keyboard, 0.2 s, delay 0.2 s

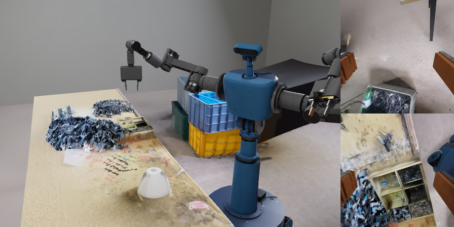R -254 587 2090, 0 100 0, 100 0 1, 68. L 605 454 1249, -45 74 -50, -38 35 86, 68. Base. Camera 815, 0 34 94, 100 0 0

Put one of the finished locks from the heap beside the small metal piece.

B 9 -2 1.0
